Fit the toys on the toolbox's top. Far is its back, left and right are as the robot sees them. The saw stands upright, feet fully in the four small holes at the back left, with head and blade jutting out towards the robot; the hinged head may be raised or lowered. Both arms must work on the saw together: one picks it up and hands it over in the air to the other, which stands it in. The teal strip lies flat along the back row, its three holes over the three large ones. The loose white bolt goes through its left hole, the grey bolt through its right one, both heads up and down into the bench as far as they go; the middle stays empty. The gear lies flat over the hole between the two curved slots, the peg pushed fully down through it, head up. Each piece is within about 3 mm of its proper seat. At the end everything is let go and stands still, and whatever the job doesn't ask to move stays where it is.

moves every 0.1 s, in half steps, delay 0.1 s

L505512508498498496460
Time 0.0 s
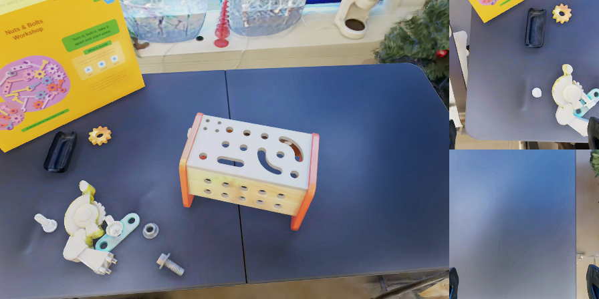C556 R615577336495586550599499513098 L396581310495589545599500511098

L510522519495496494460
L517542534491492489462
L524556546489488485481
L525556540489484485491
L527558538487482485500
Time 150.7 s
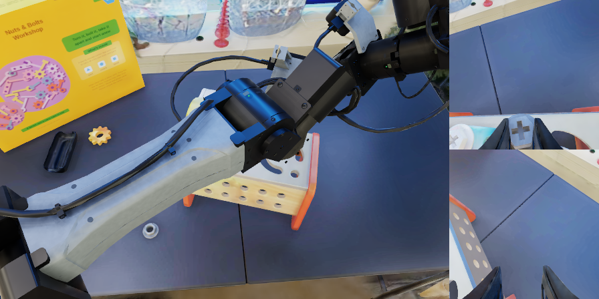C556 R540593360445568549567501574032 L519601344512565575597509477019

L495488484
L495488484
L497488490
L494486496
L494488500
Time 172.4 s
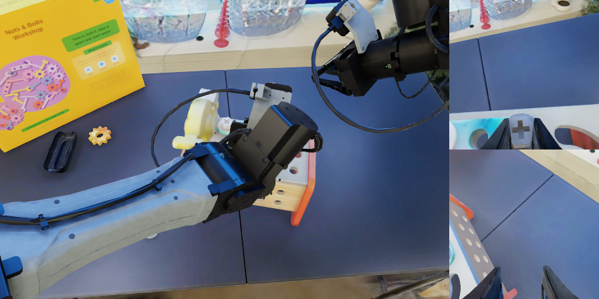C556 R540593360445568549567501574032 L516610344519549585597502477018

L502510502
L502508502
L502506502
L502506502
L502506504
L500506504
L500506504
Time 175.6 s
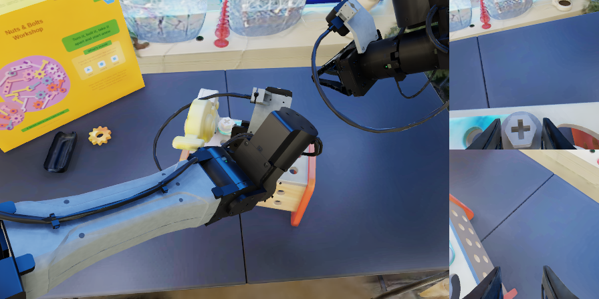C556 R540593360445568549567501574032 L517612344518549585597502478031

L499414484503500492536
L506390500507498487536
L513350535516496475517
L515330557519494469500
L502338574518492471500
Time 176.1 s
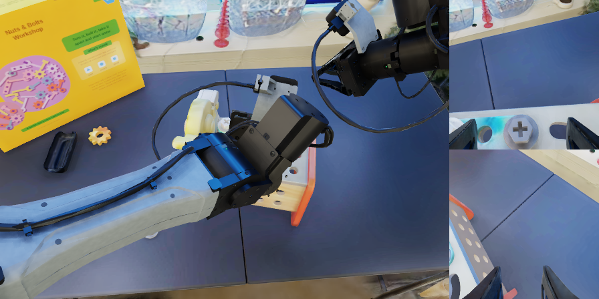C556 R540593360445568549567501574032 L517601343518549585598502478067

L487364587516490475500
L473406582509492483500
L466430571507494489500
L465436563507496489500
L457448561507496491500
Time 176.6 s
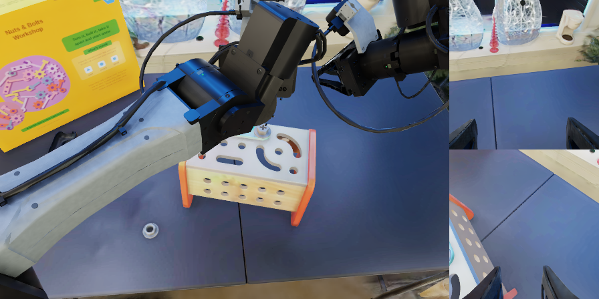C556 R540593360445568549567501574032 L512580359516541590599491487067

L449458560505494492500
L443470559502494494500
L441484555500494496500
L440494551500496498500
L438500547498496498500
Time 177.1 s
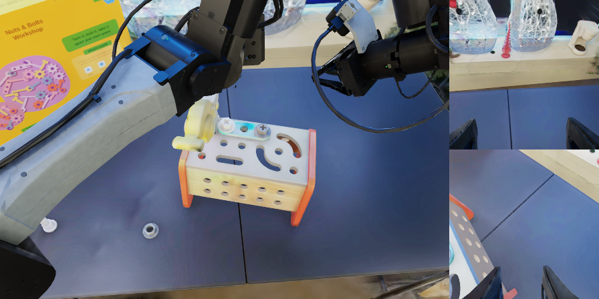C556 R540593360445568549567501574032 L499578371510540591599488495067

L438516541496496500500
L437530537494496501500
L437536531494496503500
L458510519
L457504512498500500500
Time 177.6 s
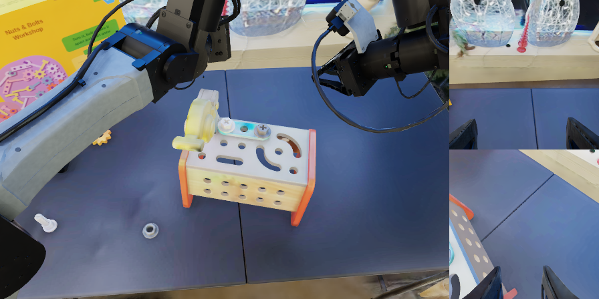C556 R540593360445568549567501574032 L485587380502546589600491502067

L451506510498500498500
L437516511498498498500
L449490508
L452478500502500496500
L450476496504500496500
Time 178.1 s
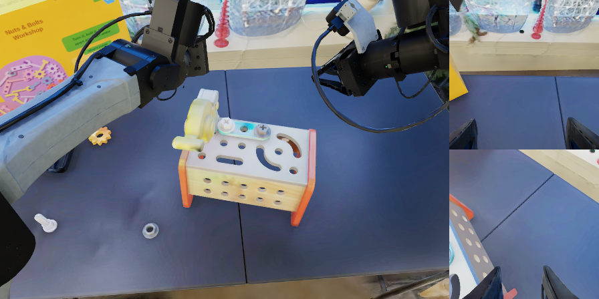C556 R540593360445568549567501574032 L475600383497552585600494507067

L440490497502500496500
L452482498
L452488496502500498500
L455492490502500498500
L445500489500500498500
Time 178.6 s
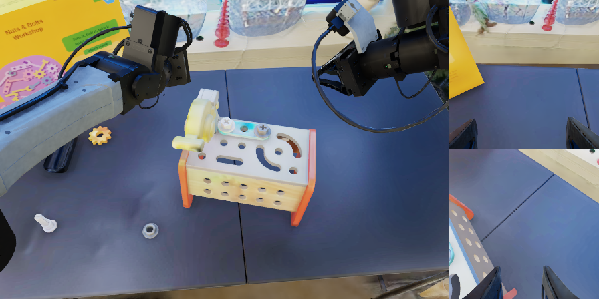C556 R540593360445568549567501574032 L465608383494556583599495510067

L456484494
L457486490504500496500
L457490486504502496500
L445504481502500498500
L459490489
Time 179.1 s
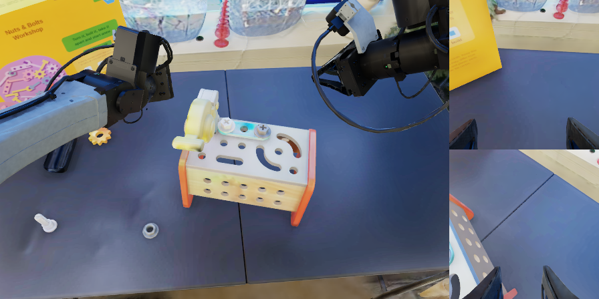C556 R540593360445568549567501574032 L455618380491560579599497513067

L459492485502502498500
L459494483504502496500
L448502478502502498500
L461490485
L465492483504502498500
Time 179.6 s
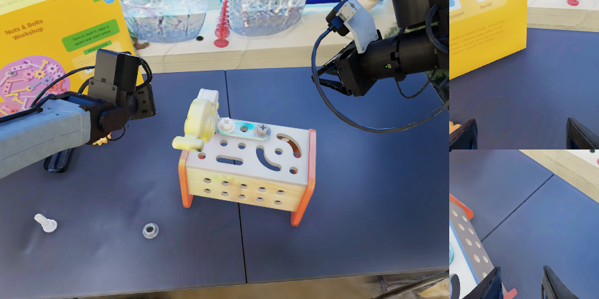C556 R540593360445568549567501574032 L444628376488564576599499516067

L466494479506504497500
L452506472502502498500
L463494481
L465494481504504498500
L466494477508506497500
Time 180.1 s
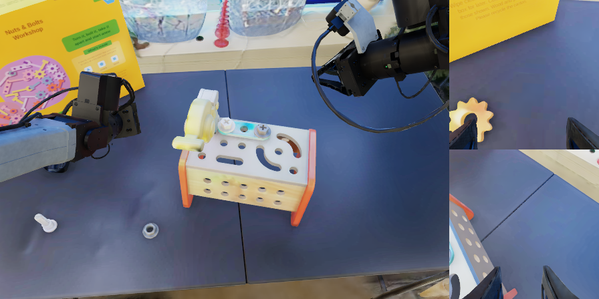C556 R540593360445568549567501574032 L435637370487568573598500518067

L458502470506504499500
L468496477
L475490482506506499500
L479482486508506499500
L479480488508506499500
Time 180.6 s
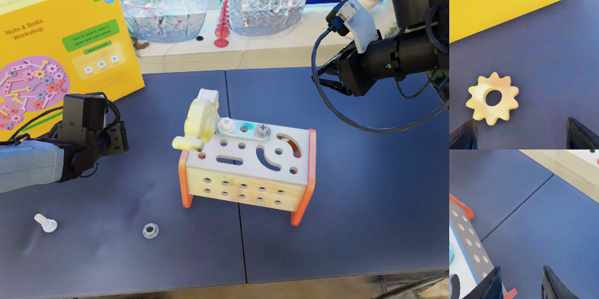C556 R540593360445568549567501574032 L428644363487569571598501518067

L483478493508506499500
L488476495508506499500
L490472499510506499500
L494470501510506499500
L492470501510506499500
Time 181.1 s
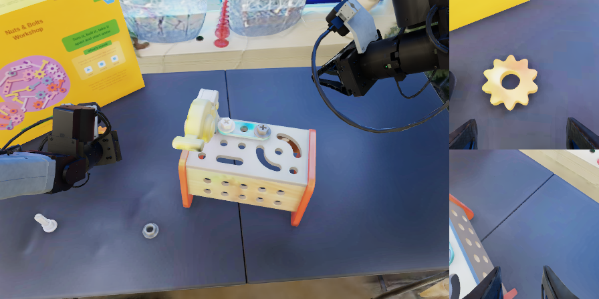C556 R540593360445568549567501574032 L424648360487569571599501517067

L492470501510506499500
L492468501510506499500
L494468503510504499500
L497464508510504499500
L501462510510504499500
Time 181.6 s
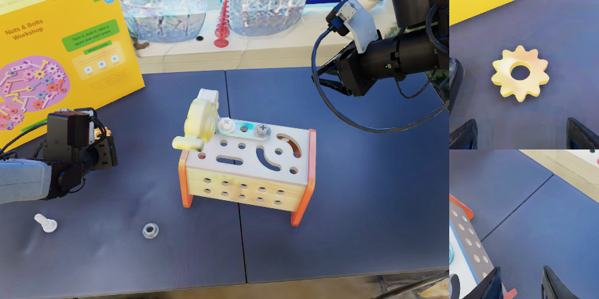C556 R540593360445568549567501574032 L422649358487570571599502516067

L501462512510504497500
L501462512512504497500
L501460512512504497500
L501468508508502499500
L502482504
L502494502
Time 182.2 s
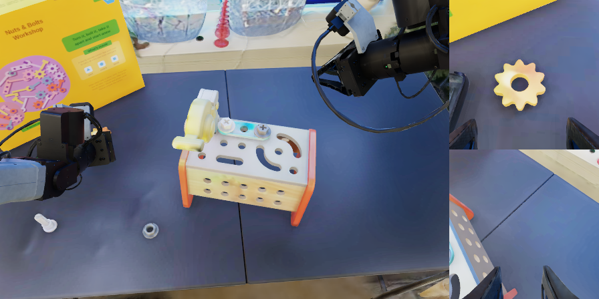C556 R540593360445568549567501574032 L422645359488566574599500515067

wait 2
L497500510
L495500518
L491510531
L492518546502498500500
L495524540
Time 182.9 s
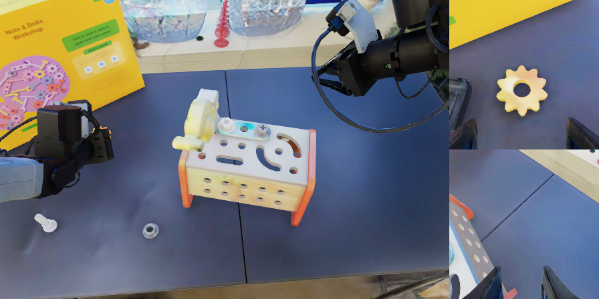C556 R540593360445568549567501574032 L421644361488565575599500515067

L497532534
L497528534
L497526536
L497524532
L498522526
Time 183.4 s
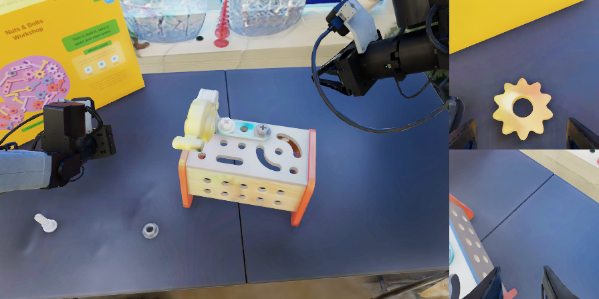C556 R540593360445568549567501574032 L420648366488566574599500516067

L500520526
L498520526
L498522526
L498522524
L500520520
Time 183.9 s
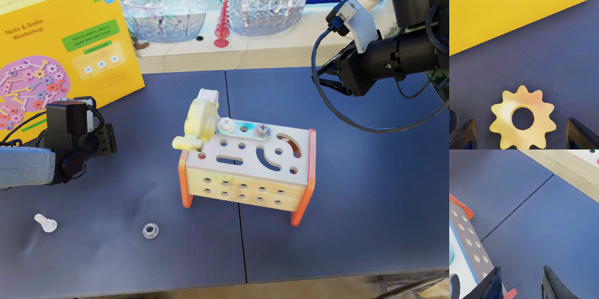C556 R540593360445568549567501574032 L420650368488566574599500516067

L501518518
L501516518
L501514516
L501514516
L499514514
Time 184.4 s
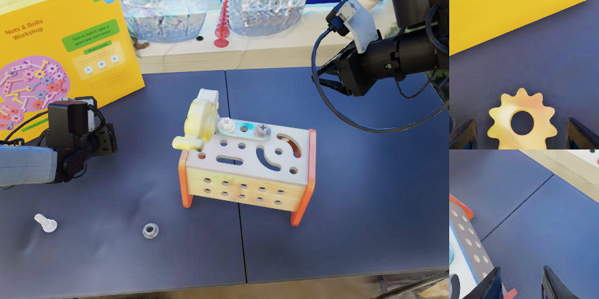C556 R540593360445568549567501574032 L420650369488566574599500516067

L499514514
L499512508
L500506506
L500500506
hold
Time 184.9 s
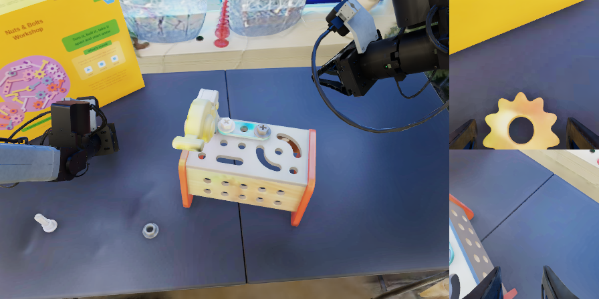C556 R540593360445568549567501574032 L420652371488566574599500516067

hold
hold
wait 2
L500500500500500500473
L500500498500500500473
L500500500500500500487
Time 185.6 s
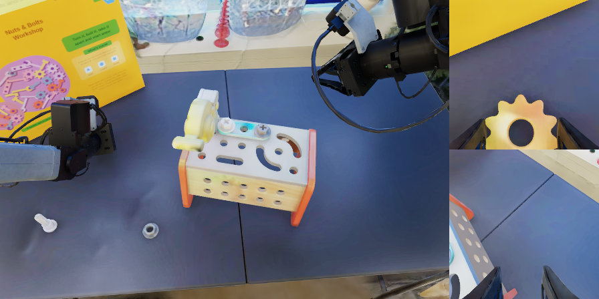C556 R540593360445568549567501574032 L419652371488566574599500516051

L500500500500500500492
L500500500500500500492
L500500500500500500492
L500492500
L500482500
L511456507502502500490
L523430514
L544398528508504497490
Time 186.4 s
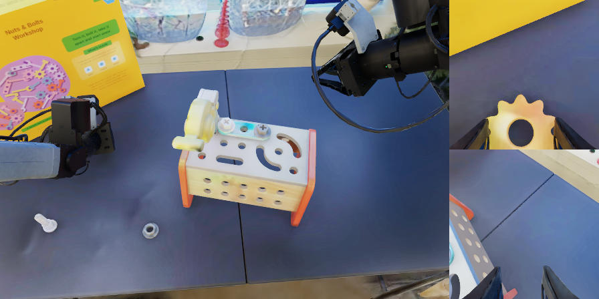C556 R540593360445568549567501574032 L419652371488568573599501516048

L561366543514504495490
L582346549521504492490
L589344545521504492490
L587350535519502494490
L586354527519500494490
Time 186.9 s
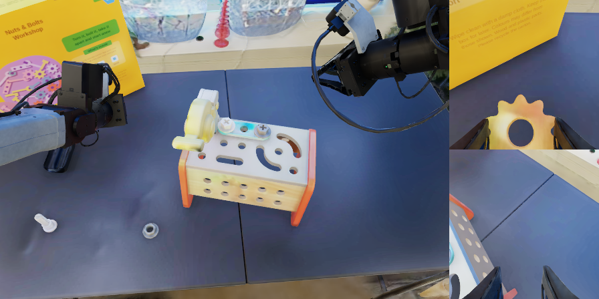C556 R540593360445568549567501574032 L432634379494567574600499510048

L587356517517500493490
L590358507517500493490
L591362497516502495490
L593370490514502495490
L594378480512502495490
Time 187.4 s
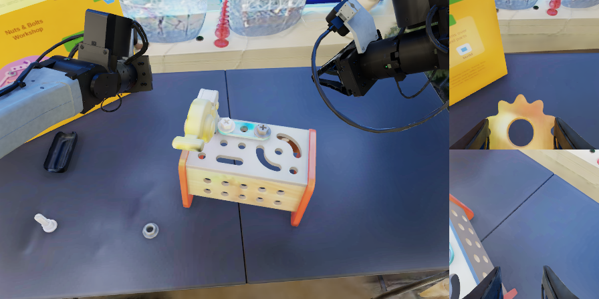C556 R540593360445568549567501574032 L452610383500562578600496504048

L594384474510502495490
L595400464508502497490
L598414460506502497490
L586438457504502498490
L576454458504502500490
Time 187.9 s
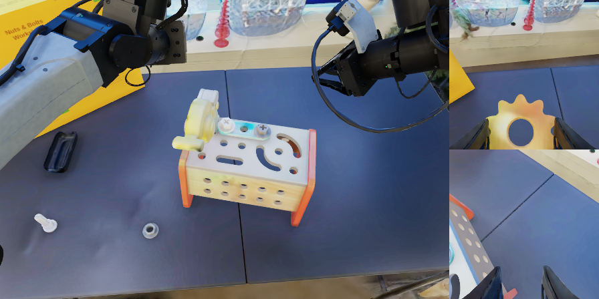C556 R540593360445568549567501574032 L473588377507558581600493496048

L564462457502500500490
L541476471
L543478467502498500490
L547482460500500500490
L562478449500502502490
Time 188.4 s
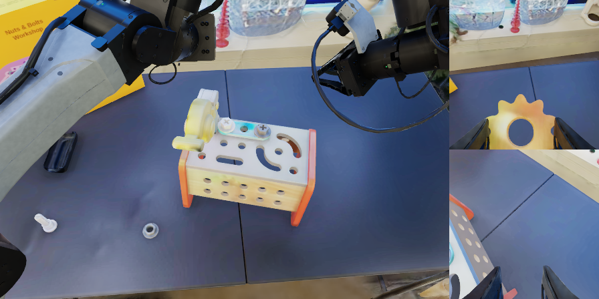C556 R540593360445568549567501574032 L485581370510557582599493492048

L549484460
L547490460502498500490
L548498454500498502490
L557500447500500502490
L546500458
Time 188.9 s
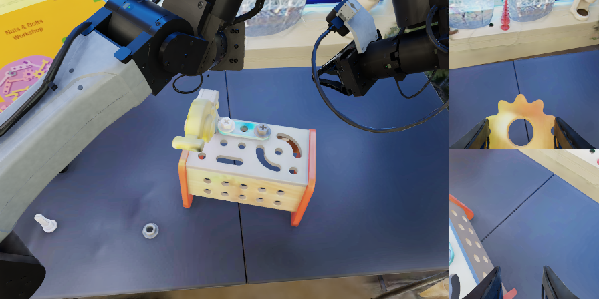C556 R540593360445568549567501574032 L496578361514557581599494487048

L542508457500498502490
L544518453498498504490
L552524448498498504490
L561536441496500504490
L555544442496498506490
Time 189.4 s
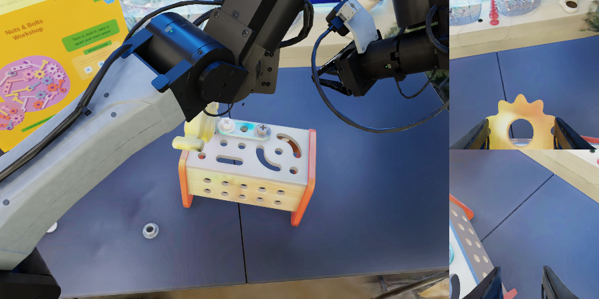C556 R540593360445568549567501574032 L508581351517559579598495482048

L546550448496496506490
L527542466498494506490
L521558466495494510490
L521576466495494512490
L528588456493496511490
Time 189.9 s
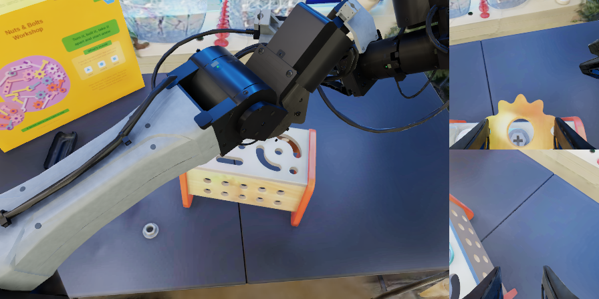C556 R540593360445568549567501574032 L517587343518560578598496481048

L521570464495496510490
L513564469497494508490
L506562474497494508490
L502564472497494510490
L504552472497496508490
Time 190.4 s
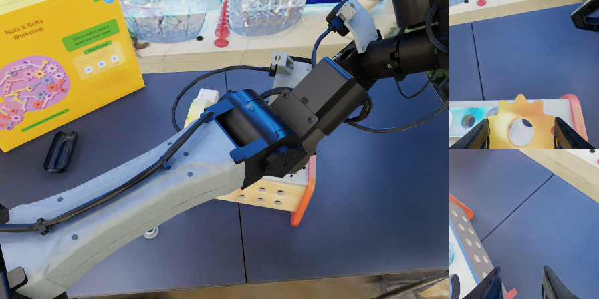C556 R540593360445568549567501574032 L522599338517563576598498480048

L502542476500496506490
L498538480500496506490
L496536482500496506490
L494530481501496506490
L494526481501496506490
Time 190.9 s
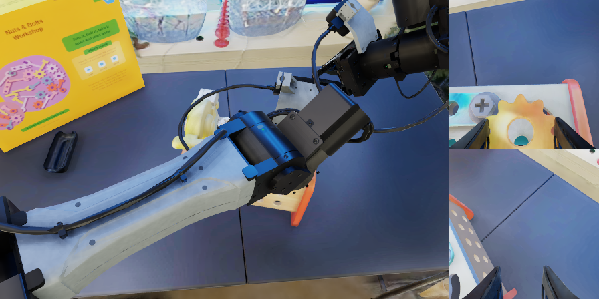C556 R540593360445568549567501574032 L524605336516565575598499480048

L494524481501496506490
L493516483502496504490
L493516485502496504490
L491514485502496504490
L491512485502496504490
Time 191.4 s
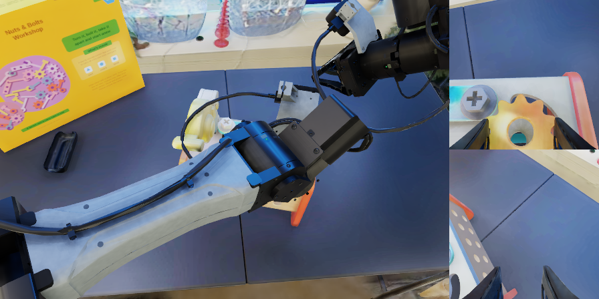C556 R540593360445568549567501574032 L525609335516565574598500480048

L491510485502496504490
L491506485
L491504485
L493498489
L495490494
